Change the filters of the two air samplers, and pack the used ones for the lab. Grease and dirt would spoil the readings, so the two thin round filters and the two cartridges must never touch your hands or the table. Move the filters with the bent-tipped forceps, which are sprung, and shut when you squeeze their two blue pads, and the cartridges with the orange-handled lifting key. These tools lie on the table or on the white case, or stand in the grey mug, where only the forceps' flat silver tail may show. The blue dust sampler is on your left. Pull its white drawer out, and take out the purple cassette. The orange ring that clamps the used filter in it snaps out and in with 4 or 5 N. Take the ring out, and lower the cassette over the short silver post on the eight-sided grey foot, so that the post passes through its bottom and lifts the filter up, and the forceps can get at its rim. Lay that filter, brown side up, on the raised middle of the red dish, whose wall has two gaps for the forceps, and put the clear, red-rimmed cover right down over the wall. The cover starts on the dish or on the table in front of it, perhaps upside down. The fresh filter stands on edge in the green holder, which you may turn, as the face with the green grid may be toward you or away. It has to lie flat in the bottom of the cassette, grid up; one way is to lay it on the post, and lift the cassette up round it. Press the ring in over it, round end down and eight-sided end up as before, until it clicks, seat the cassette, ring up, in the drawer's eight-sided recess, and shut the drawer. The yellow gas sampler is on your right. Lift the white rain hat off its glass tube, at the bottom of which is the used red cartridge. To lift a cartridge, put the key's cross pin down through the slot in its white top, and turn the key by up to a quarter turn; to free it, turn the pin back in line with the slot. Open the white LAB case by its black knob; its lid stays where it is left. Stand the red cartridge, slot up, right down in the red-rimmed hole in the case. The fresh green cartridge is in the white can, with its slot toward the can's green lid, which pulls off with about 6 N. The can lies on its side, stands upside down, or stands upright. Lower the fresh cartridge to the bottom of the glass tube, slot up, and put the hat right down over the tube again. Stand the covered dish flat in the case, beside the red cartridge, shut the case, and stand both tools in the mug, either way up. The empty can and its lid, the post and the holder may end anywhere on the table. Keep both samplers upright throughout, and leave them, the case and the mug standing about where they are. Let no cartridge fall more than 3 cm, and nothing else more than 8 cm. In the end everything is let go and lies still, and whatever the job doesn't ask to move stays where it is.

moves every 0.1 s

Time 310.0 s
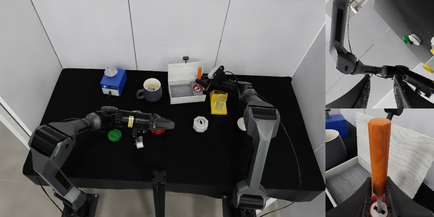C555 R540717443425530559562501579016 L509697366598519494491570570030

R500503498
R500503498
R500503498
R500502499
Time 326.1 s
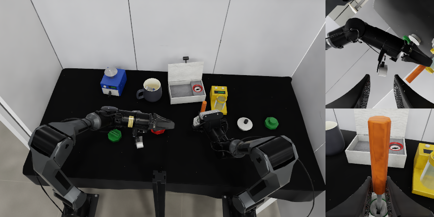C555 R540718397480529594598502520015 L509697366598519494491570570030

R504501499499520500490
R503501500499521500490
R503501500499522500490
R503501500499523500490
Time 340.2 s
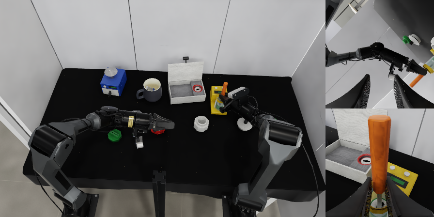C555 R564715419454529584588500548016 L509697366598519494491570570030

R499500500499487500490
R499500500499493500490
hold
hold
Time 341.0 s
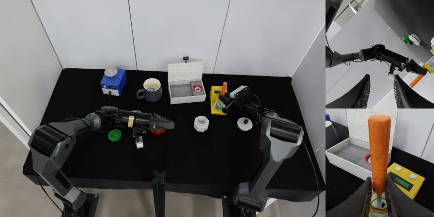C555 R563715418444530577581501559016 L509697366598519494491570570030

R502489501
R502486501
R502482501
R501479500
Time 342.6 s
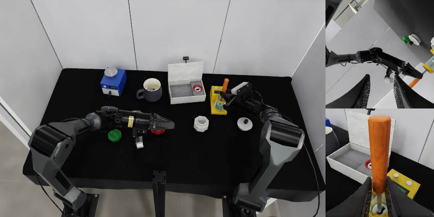C555 R564710418445530578582501558016 L509697366598519494491570570030

hold
hold
R500487500
R500474500
R500463501
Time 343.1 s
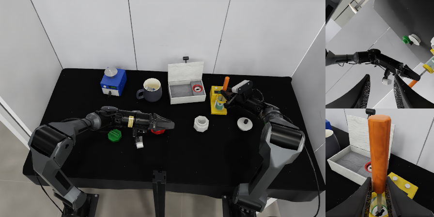C555 R564707418445530578582500558016 L509697366598519494491570570030

R500459502
R486473506499499501490
R471487510499497501490
R461497513500496500490
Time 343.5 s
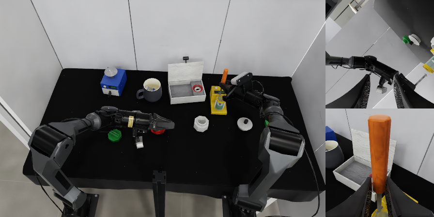C555 R559697420444529577581500559016 L509697366598519494491570570030

R458499515501496500490
R459500517501496501490
R460501517501496500490
R459501517501496500490
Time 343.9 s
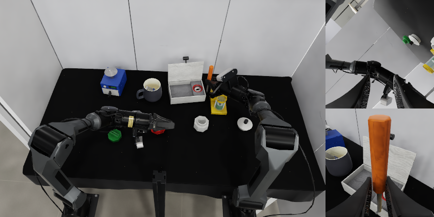C555 R545696425440528574578500563016 L509697366598519494491570570030

R458501517501496500490
R459501517501496500490
R458501517501496500490
R458501517501496500490
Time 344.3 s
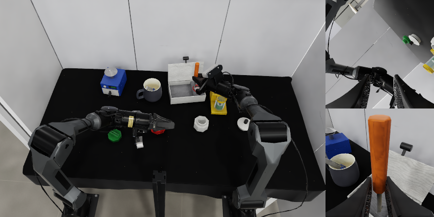C555 R533696429436527572575499566016 L509697366598519494491570570030

R458501516501496500490
R458501516500496500490
R458501516500496500490
R460501515500496501490
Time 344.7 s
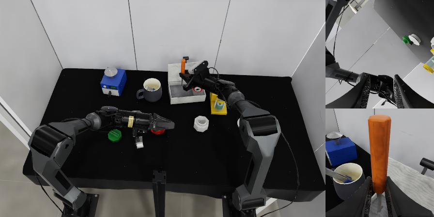C555 R519696434433527569571497570016 L509697366598519494491570570030

R471502510500497500490
R476503509500497500490
R478502508
R479502508500498500490
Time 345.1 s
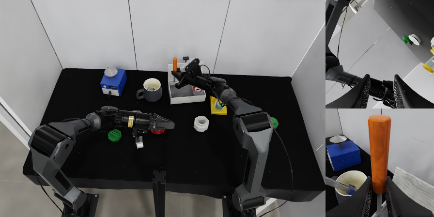C555 R511696437431526567569497572016 L509697366598519494491570570030

R480502507
R484502506499498500490
R486503505
R488503504500498499490
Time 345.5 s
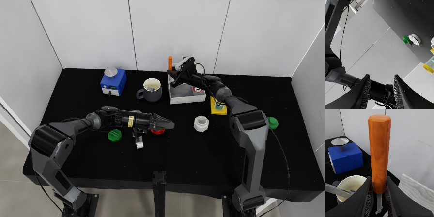C555 R506696439430526566568497573016 L509697366598519494491570570030

R488503504
R488502504
R489502504
R491502503
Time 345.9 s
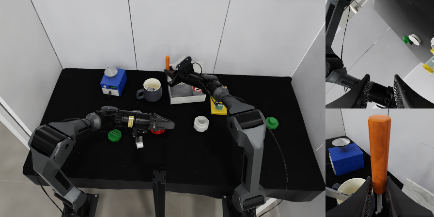C555 R503697440429526566567496574016 L509697366598519494491570570030

R494502502
R496502502
R496502501
R497502501
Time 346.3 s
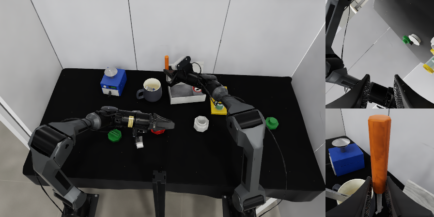C555 R502697440429526566567496574016 L509697366598519494491570570030

R497502501
R498501501
hold
hold
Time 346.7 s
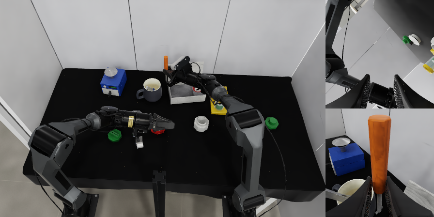C555 R502697441429526565567497574016 L509697366598519494491570570030

hold
R498479499504500502490
R497458499508500503490
R488445497511500504490
R481438494513499505490
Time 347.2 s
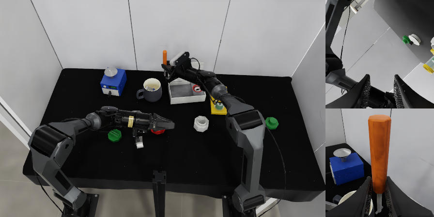C555 R499687441428520567567492574016 L509697366598519494491570570030

R478470492506499503490
R478503492499499501490
R484522495495499499490
R490536498493500497490
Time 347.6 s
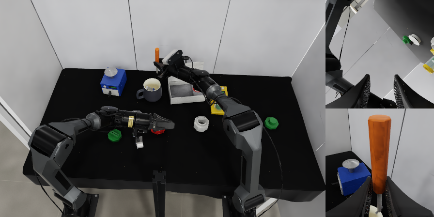C555 R492685439426518565565493575016 L509697366598519494491570570030

R495545499491501496490
R498545499491502496490
R500530499494501498490
R500515499497501499490
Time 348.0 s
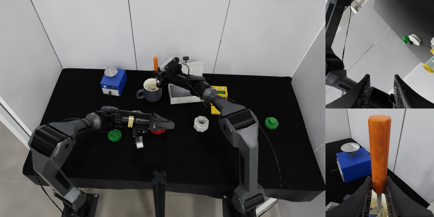C555 R491696438428526565566497575016 L509697366598519494491570570030

R501505499
R501502499
R501511499
R501520500
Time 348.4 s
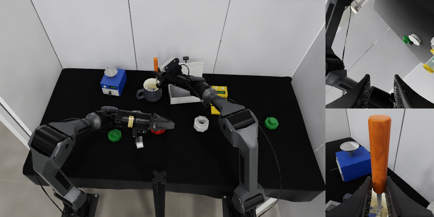C555 R491698439429526565567497574016 L509697366598519494491570570030

R501527501
R500530501
R500529500
R499527500
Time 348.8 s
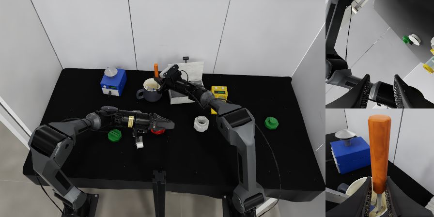C555 R491708439430527566568497574016 L509697366598519494491570570030

R499520500
R500514499
R500510499
R500509499
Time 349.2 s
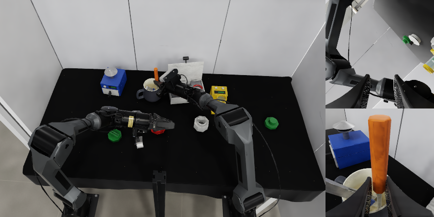C555 R491714439430528566567497574016 L509697366598519494491570570030

R501506499
R501503499
hold
hold
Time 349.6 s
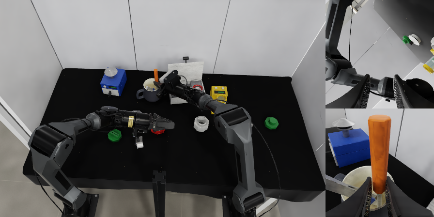C555 R491715439430528565567497574016 L509697366598519494491570570030

hold
hold
R500500499500498501521
R501500500500499501521
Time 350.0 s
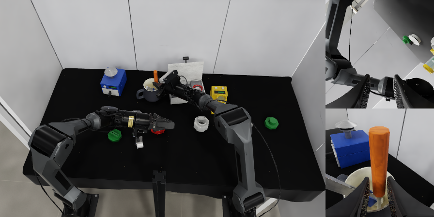C555 R490715439428526564566497575028 L509697366598519494491570570030

R501500500500500500514
hold
hold
hold
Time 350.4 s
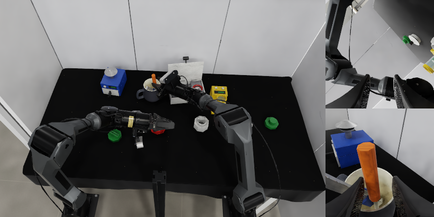C555 R491715439428526564566497575035 L509697366598519494491570570030

hold
R508498494
R515496488
R519491485
R518486487
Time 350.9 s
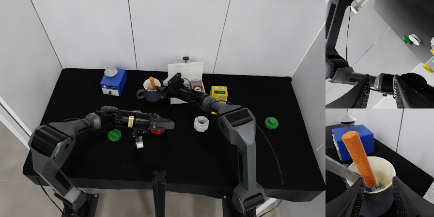C555 R495716435429529564567498575035 L509697366598519494491570570030

R514485489503499501500
R508488493502499501500
R506489494
R506490494
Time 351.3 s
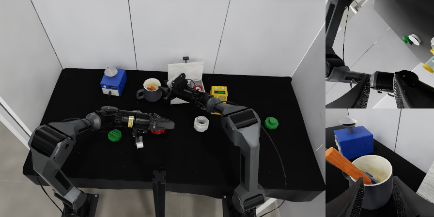C555 R498714432429528564567498574035 L509697366598519494491570570030

R506490493
R506491493
R506491493
R506491493
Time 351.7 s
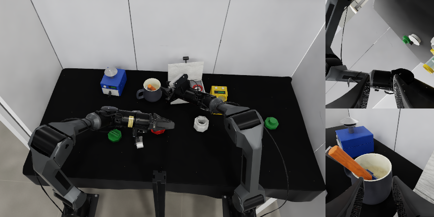C555 R501713430429528564567499574035 L509697366598519494491570570030

R504492495
R502492497503499500500
R501493498503499500500
R500493498
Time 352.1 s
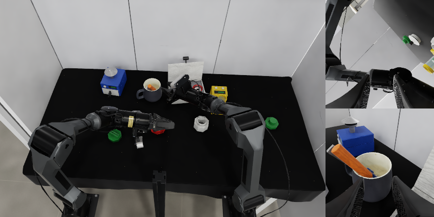C555 R501712429429528564567498575035 L509697366598519494491570570030

R500493499
R500492500
R500494500
R500496500
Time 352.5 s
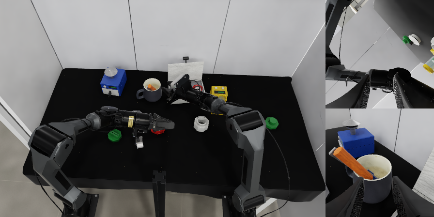C555 R501711429428527564566497575035 L509697366598519494491570570030

R500498500
hold
hold
hold
R500504493500503496513 L490500511500496500500
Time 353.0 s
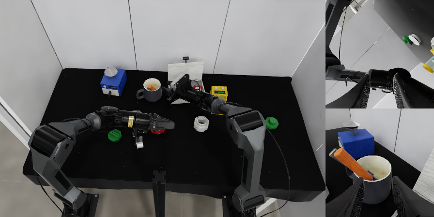C555 R501711429428526565566497575035 L509697366598519494491570570030

R499508485500505491513 L479500522500491500500
R499511482500507488506 L473500528500489500500
R498515479499507485514 L470499529500489500500
R498516477498507484514 L470498529501489500500
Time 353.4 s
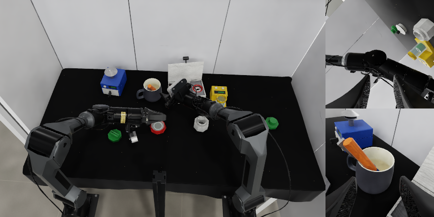C555 R501713423437534570571488570058 L500697377598520507481570568030

R499516477497506484507 L471498527501489500500
R499516476495504484514 L471499527500489500500
R499517475494502484513 L470500528500489500500
R499517475493501485506 L471500528500489499500
